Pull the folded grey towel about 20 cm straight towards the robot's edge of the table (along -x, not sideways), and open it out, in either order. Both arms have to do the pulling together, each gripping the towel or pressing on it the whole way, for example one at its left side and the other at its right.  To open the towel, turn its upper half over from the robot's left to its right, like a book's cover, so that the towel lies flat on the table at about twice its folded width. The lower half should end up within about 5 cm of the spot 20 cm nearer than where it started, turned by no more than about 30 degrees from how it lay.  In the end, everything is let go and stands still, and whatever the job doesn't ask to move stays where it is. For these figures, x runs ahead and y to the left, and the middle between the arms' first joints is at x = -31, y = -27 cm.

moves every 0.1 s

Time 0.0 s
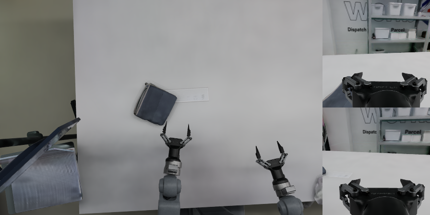C586 R626829231480526594598501521102e659806072 L521824257514523596599498486102e505822094

R495500503498500501460 L498500501499500500460
R490499506497500502460 L496500502497501501460
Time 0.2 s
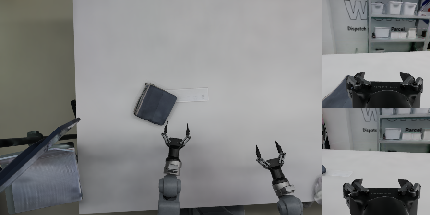C586 R625830232480528594598502521082e658807073 L521825257514525596599498486082e504822095

R477495515495500506460 L490499504494502502460e470495513
R466495521491499508468e500525537 L484498505492502503468e462493519
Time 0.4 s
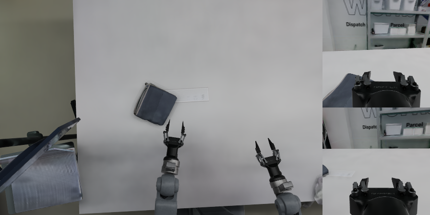C586 R620830235478533592598508520056e656812078 L518825258515530594599498484056e498821098

R451490529488499511480e492534557 L479500508488503505479
R441489534486498512490 L476502509485504505490
